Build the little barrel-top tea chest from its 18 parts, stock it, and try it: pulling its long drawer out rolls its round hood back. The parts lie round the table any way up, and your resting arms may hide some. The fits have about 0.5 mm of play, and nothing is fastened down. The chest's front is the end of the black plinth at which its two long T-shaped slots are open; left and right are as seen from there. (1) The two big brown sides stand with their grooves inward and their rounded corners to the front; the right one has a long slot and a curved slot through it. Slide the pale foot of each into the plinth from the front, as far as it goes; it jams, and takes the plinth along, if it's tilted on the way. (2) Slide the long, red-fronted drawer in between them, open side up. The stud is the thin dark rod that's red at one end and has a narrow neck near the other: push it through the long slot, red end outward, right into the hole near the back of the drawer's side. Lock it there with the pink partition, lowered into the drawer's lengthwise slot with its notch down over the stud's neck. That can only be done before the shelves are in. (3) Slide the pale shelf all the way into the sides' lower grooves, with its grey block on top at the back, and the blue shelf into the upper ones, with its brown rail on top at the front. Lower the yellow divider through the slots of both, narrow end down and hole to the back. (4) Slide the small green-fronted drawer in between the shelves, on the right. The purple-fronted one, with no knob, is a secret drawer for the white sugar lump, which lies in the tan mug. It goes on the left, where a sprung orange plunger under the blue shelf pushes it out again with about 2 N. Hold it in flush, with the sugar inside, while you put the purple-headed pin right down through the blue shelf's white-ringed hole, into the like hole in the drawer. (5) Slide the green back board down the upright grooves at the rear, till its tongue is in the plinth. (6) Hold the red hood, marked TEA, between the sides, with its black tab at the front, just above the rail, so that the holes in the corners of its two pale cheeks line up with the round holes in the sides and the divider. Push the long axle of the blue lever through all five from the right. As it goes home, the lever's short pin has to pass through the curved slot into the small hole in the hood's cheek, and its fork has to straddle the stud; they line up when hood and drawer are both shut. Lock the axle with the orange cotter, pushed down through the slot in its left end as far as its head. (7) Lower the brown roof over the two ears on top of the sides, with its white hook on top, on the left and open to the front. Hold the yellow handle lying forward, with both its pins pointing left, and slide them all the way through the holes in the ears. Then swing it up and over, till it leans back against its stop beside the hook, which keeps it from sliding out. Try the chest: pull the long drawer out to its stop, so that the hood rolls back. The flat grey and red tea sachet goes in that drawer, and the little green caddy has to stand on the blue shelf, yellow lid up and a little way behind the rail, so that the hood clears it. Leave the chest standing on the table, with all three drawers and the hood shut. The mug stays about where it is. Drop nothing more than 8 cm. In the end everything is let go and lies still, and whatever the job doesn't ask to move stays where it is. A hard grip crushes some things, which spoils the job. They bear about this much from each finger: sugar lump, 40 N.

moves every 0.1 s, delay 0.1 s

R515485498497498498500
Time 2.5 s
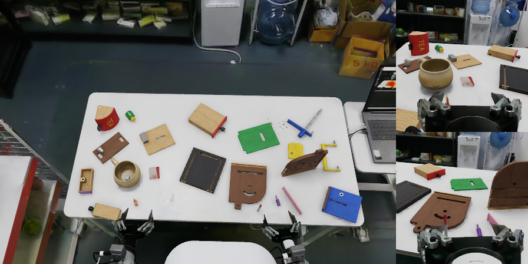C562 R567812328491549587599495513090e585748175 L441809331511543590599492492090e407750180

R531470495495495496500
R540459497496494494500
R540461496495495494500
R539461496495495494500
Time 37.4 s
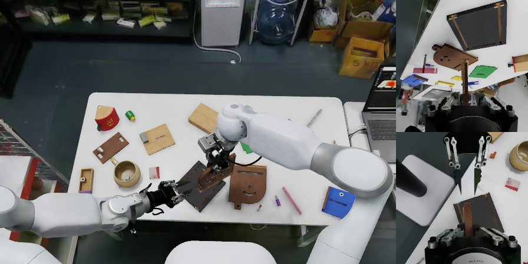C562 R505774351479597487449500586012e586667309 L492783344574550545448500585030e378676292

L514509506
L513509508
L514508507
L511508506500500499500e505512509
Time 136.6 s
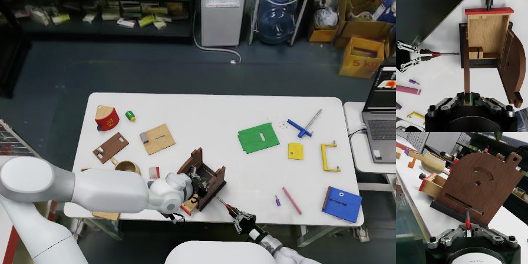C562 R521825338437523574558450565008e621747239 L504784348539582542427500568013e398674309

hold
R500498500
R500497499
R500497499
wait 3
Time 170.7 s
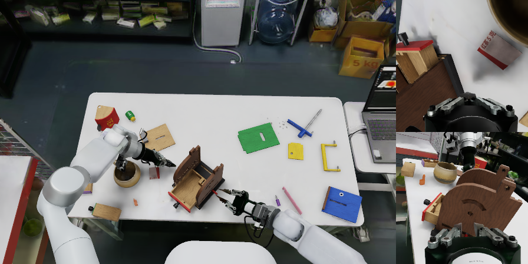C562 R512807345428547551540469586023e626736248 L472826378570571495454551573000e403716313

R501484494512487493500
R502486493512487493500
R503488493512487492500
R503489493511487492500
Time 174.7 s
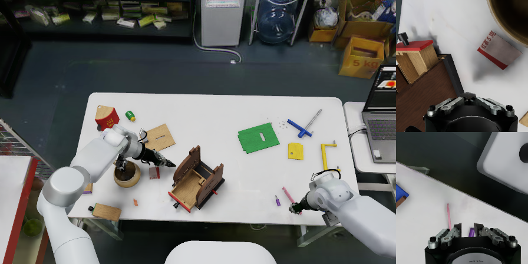C562 R586820332485598511410491457023e633696258 L472826378570571495454551573000e403716313

R515500502501497496500
R513500501500499496500e499492503
R511500501501499496500
R510499501501499497500
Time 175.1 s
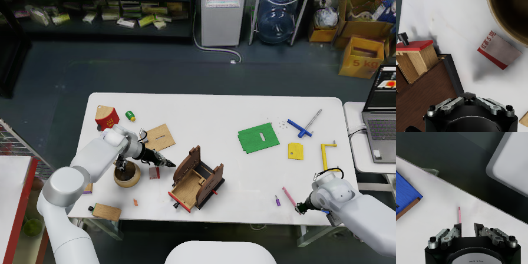C562 R590820332489599512411496455023e633694258 L472826378570571495454551573000e403716313

R509500500500499498500
R510500501500499497500e497488506
R510500501501499497500e496485508
R507499501
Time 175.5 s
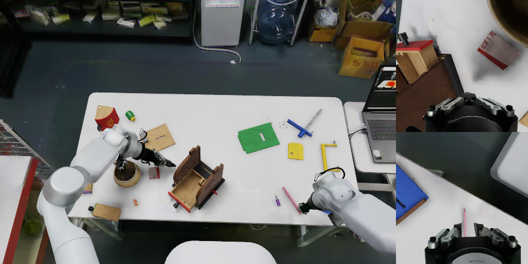C562 R593820333493599512412499453023e633691259 L472826378570571495454551573000e403716313

R503500499
hold
hold
hold
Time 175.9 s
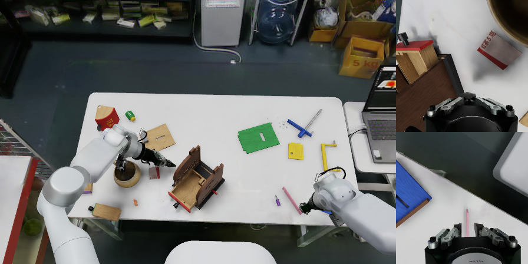C562 R594820332493599513412500453023e632689261 L472826378570571495454551573000e403716313

R500509501
R499517502499499500500
R501514498
R501512498e492491517
R500513500e491490520
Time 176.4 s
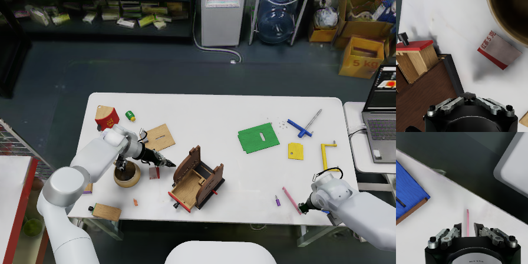C562 R592825333492599512412499452023e631689265 L472826378570571495454551573000e403716313

R503512500
R503509500
R501508498
R501508500e492492515
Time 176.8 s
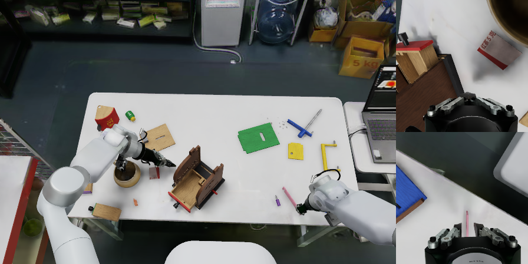C562 R593828333493599512412500452023e628687270 L472826378570571495454551573000e403716313

R501507500500499500500e490490517
R504506500
R503507499
R501506499
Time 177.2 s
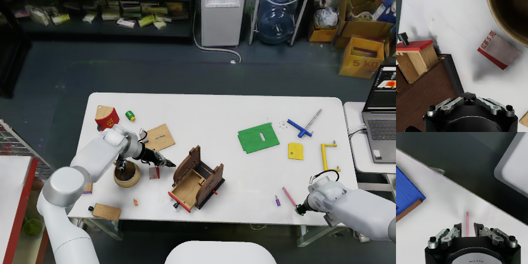C562 R593831334493599512413500451023e626685275 L472826378570571495454551573000e403716313

R500504499e495497508
Re496496507
R503500500500500499476
R503500501500500499476
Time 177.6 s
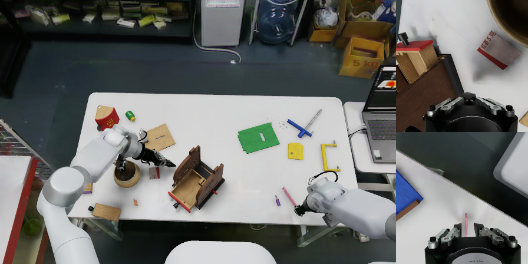C562 R592832333493599512413500451014e625685277 L472826378570571495454551573000e403716313

R501500501500500500486
hold
hold
hold
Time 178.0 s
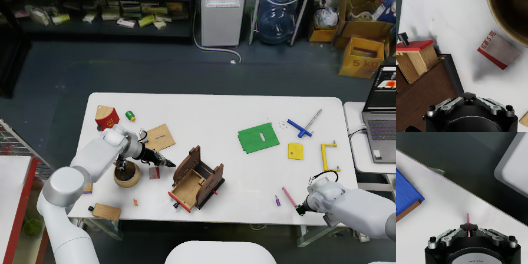C562 R593832334493599512413500451003e625684276 L472826378570571495454551573000e403716313

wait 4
R500487500
R500475500
R499469501
R499469500e500478489
R497467504e497474493
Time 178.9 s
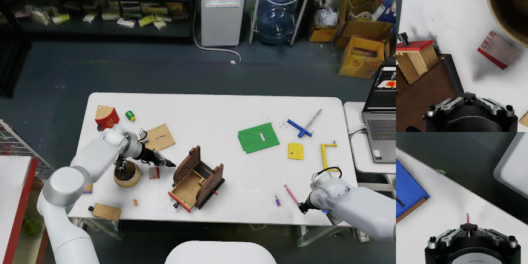C562 R593821333493599511413499451003e626679271 L472826378570571495454551573000e403716313

R496464507501500500497
R494464509502501500497
R495476506e493478498
R491481512503502501497e487475508
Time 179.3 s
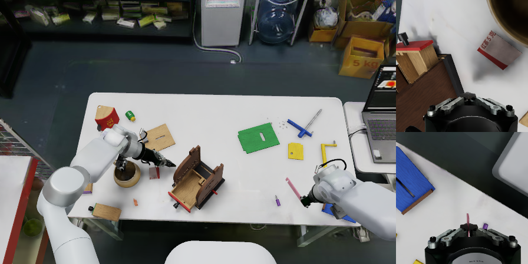C562 R591808337493599514412500452003e625671269 L472826378570571495454551573000e403716313

R489479517504502501497
R486476523505502502497
R490484515503502501497e487482509
R487487518503502501497e483481515
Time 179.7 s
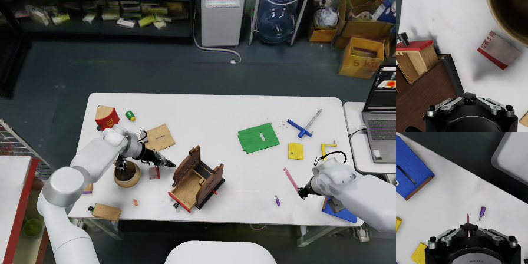C562 R586801344491598519410500456003e621664271 L472826378570571495454551573000e403716313

R485489522504503501497
R482487529506504502497
R486491519504503502497e489492510
R485493518503503502497e487491513
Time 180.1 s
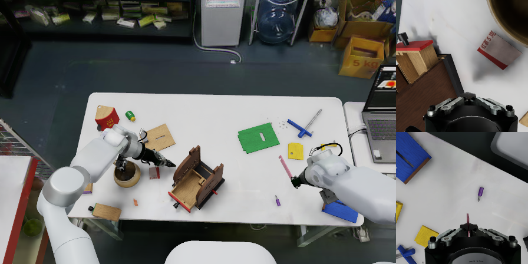C562 R580796354489596526408501460003e617660276 L472826378570571495454551573000e403716313

R482492522504504502497
R478491528505505502497
R484494518503503502497
R482495517503503502497
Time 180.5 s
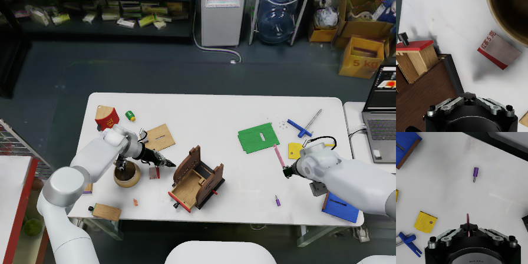C562 R574793362489594532406500466003e612659281 L472826378570571495454551573000e403716313

R478494522504506503497
R472492526505506503497
R482495517503504502497
R480496515503504502497
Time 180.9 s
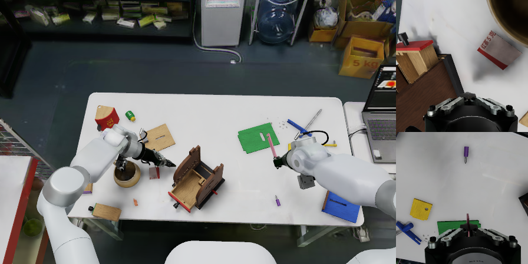C562 R565790371488592538404498473003e609659286 L472826378570571495454551573000e403716313

R476495519503507503497
R468494521503507504497
R480496515503504502497
R478498512502505502497
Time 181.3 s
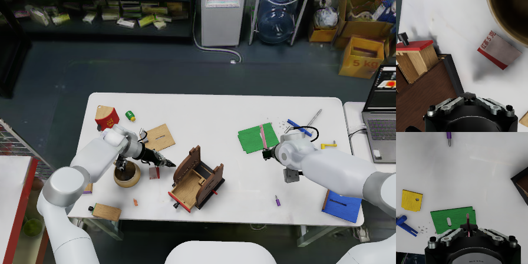C562 R556788379488589543402496482003e605660292 L472826378570571495454551573000e403716313

R472497514502509504497
R464495516502508504497e488510517
R477498510501505503497e493509511
R474500507500507503497
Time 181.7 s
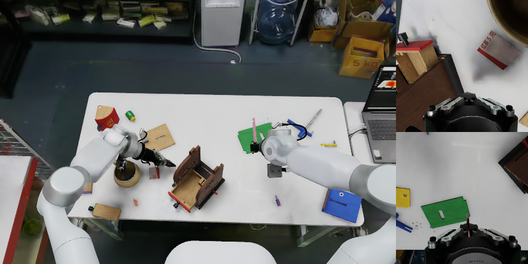C562 R546786385489588547401492493004e600662297 L472826378570571495454551573000e403716313

R470501507500511504497
R460500507500510505497
R476501503499506502497
R475502499498506502497
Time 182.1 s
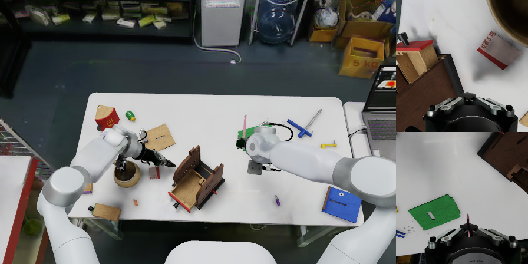C562 R535787387492588548401487506004e594665303 L472826378570571495454551573000e403716313

R470504496497511503497e486513514
R461505493497511504497e483516516
R462507488496510504497
R465508484494510503497
